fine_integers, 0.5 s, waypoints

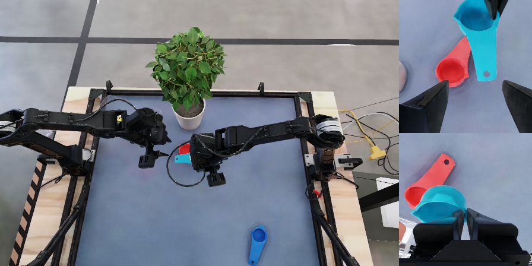R -1 -15 100, -2 36 -93, -97 -24 -7, 3. L 45 116 150, -1 -65 -76, -99 9 -6, 49. Camera -314 1 1035, 43 0 -90, 2 -100 1
-84,-1528,10006,-22485,17424,3446,307,4509,11598,14952,17149,-19232,6931,4862

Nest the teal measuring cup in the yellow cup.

754,571,10385,-20677,18891,3847,0,4527,11623,14933,17163,-19233,6921,4962
